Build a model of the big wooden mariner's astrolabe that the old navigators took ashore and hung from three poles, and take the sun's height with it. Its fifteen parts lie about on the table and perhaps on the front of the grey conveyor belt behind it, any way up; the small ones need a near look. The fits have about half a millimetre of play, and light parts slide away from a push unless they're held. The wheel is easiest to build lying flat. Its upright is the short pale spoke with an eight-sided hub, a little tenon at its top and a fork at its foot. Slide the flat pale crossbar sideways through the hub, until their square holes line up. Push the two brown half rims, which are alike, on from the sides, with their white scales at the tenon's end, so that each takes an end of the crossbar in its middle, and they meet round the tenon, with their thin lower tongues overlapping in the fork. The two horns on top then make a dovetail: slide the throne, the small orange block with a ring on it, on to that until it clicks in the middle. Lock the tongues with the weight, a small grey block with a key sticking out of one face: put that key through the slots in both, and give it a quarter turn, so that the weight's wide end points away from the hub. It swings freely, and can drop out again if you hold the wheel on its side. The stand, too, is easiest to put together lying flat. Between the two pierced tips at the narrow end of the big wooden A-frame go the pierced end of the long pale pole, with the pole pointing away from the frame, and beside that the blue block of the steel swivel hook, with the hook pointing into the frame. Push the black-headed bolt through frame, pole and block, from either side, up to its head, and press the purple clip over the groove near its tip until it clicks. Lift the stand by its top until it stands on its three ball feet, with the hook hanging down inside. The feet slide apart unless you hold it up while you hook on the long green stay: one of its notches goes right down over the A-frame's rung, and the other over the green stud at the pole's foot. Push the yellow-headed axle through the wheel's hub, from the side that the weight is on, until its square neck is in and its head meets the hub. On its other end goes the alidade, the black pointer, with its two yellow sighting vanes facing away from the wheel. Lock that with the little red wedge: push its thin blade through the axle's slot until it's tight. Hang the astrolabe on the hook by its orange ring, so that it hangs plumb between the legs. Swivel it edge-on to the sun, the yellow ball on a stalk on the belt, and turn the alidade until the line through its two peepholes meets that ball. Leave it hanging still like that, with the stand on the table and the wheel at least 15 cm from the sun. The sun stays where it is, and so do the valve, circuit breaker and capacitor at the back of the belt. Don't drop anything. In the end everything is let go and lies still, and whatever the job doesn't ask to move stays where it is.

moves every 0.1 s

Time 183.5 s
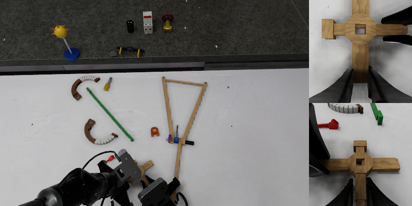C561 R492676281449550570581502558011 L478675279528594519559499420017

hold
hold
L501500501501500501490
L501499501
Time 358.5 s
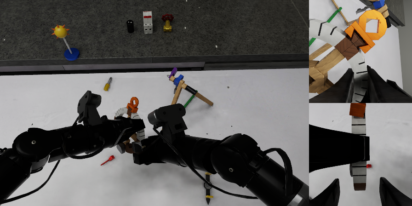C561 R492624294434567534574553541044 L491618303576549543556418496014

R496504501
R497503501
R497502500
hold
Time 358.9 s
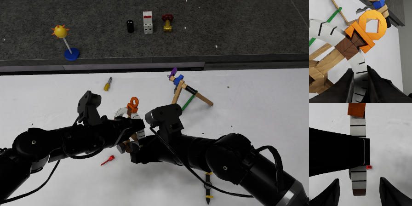C561 R491626295434567534574553541044 L491618303576549543556418496014

hold
hold
R501499499
hold
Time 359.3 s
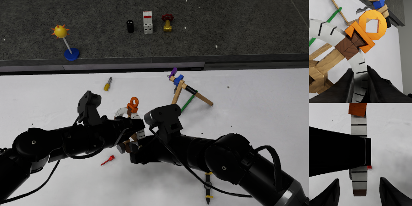C561 R491626294434567534574553541044 L491618303576549543556418496014

R501498499
R501498499
R501498500
hold
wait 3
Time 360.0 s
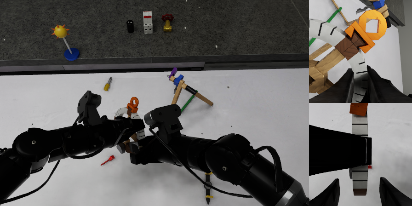C561 R491626294434567534574552542044 L491618303576549543556418496014

hold
hold
R500500500500500500460
R500500500500500500460
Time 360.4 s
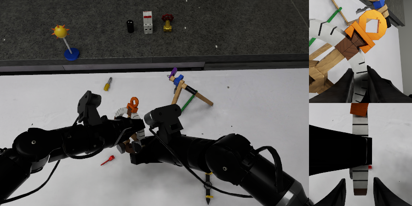C561 R491626294434567534574552542021 L491618303576549543556418496014

R500500500500500500472
R500500500500501500487
R500500500500500500487
R500500500500500500487
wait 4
L500500499500500500514
L500500500500500500511
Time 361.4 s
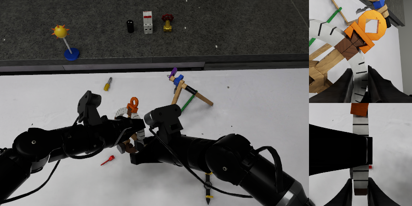C561 R491626294434567534574552542014 L491618304576549543556418495021

L500500500500500500507
hold
R499498501 L500502499
R500498501 L500502499
R500498501 L496500497
R499498501 L492497495
R500498501 L490495493
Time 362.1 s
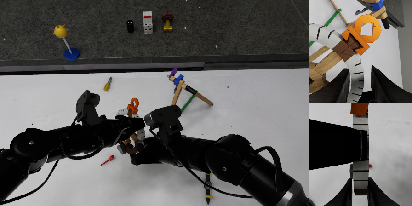C561 R491627294434567533574552542014 L490616303575549544556418495025

L489495493
L490496492
L491498492
L491500492
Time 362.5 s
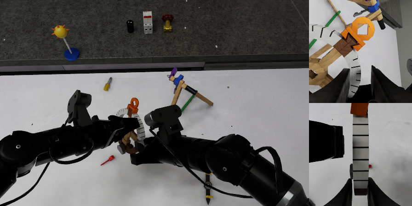C561 R491626294434567533574552542014 L487613302575548545556417494025

L494503494497501501500
L494503495497501501500
L494502495
L495501496
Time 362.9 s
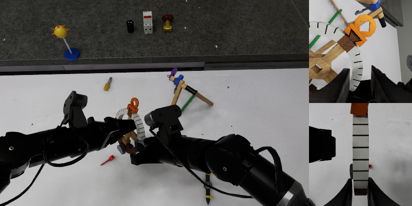C561 R491626294434567533574552542014 L485613301576549543557418494025

L497502497
L498503498
L498503499
L499503499
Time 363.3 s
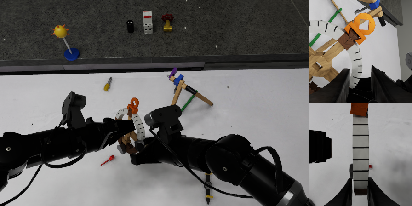C561 R491626294434567533574552542014 L485613300576549543557418494025

L499504499
L499503499
L499503499
L500503499
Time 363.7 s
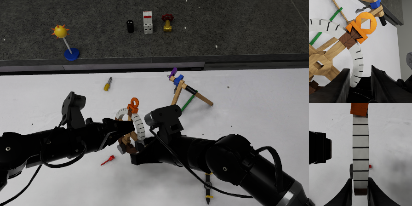C561 R491626294434567534574552542014 L485613300576550543557418495025

L500502499
hold
hold
hold
L497495498502500501522
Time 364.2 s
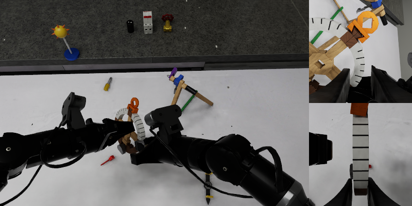C561 R491626294434567534574552542014 L485613300576550542557418496030

L494489496505501501522
L486481497510502505510
L479475499515502508500
L474475507517501512500
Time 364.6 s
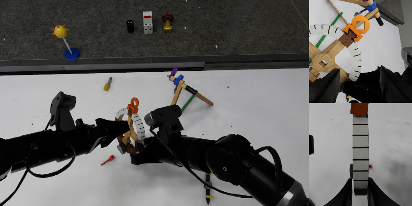C561 R491626294434567534574552542014 L480608298574550546561422487046

L472477513518500515500
L472484523517499518500
L471489530515498520500
L472497537512497519500
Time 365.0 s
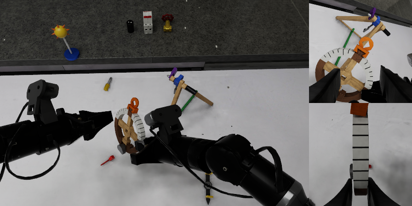C561 R491626294434567534574552542014 L471603303564555554574438475046

L474505543509497519500
L479508541507497516500
L482511542506497515500
L483512544505497514500
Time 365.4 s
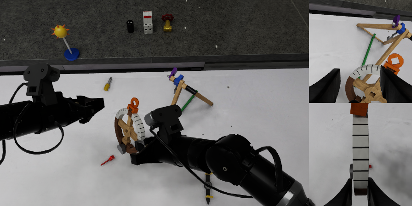C561 R491626294434567534574552542014 L464607314553564556584453474046

L482514547505497514500
L483516547505497513500
L484517546505497513500
L485517546505498513500
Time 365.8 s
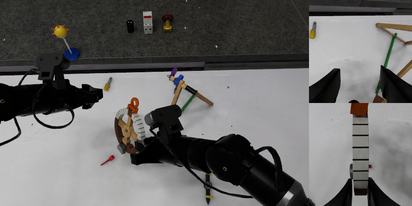C561 R491626294434567534574552542014 L460616326543572554590465475046

L485518546506498512500
L486518544506498511500
L486518543506498511500
L489507533507499508500
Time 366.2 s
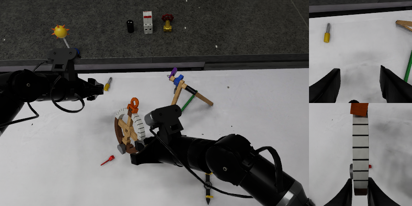C561 R491626294434567534574552542014 L457626336535578552594474476046

L490508531507499507500
L490510533507500508500
L490516538507500510500
L491507530507500508500
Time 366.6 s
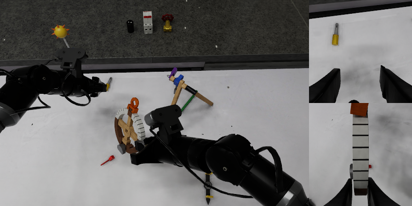C561 R491626294434567534574552542014 L455636343529582549595480476046

L491508528507500507500
L492510530507500507500
L491516534507501508500
L492507527507501507500
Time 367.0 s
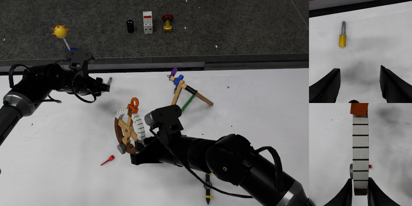C561 R491626294434567534574552542014 L454646349525585546596485476046

L493507525507501507500
L493509527508502507500
L493512528508502507500
L494506524508502506500
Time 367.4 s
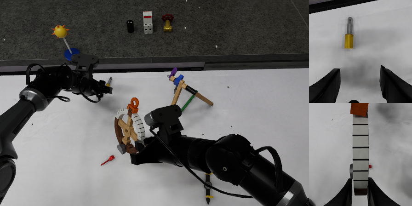C561 R491626294434567534574552542014 L452657354521588543596490475046

L496501521508502506500
L497496521508502505500
L497494520509502505500
L499493518509502504500
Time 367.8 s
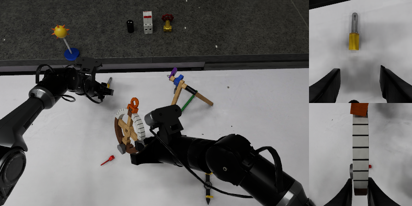C561 R491626294434567534574552542014 L451663356518589542596493474046

L499490517509502504500
L500487516509502503500
L500483515509502503500
L500482515509502502500
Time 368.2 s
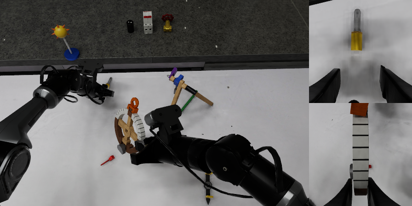C561 R491626294434567534574552542014 L451667357517590541596494474046

L500483515509502503500
L500485515509502503500
L500485515509502503500
L500482514509502502500
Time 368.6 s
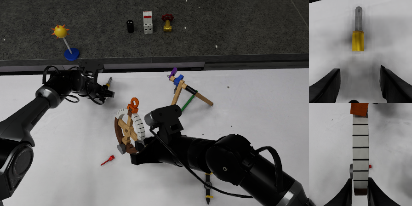C561 R491626294434567534574552542014 L450669358516590540596495473046

L500478514510502502500
L500476514510502502500
L501476513510502502500
L501476513510502502500
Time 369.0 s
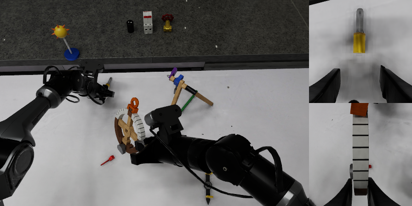C561 R491626294434567534574552542014 L450669359516590542596496473046

L500478511509501501500
L501482508506501501500
L501489504503501500500
L500496501
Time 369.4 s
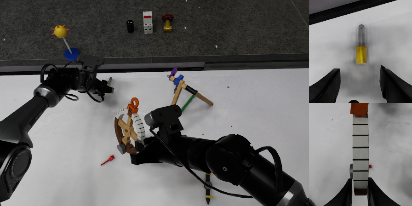C561 R491626294434567534574552542014 L450664361515587547596499472046

hold
hold
hold
L502506502500500500486
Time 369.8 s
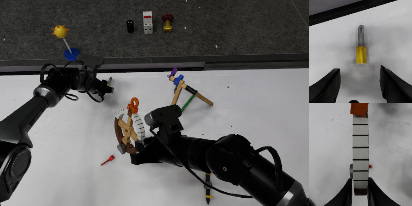C561 R491626294434567534574552542014 L450664361515587547596499471043

L504512505500500500486
L505518508500500500493
L506523510
L505523509
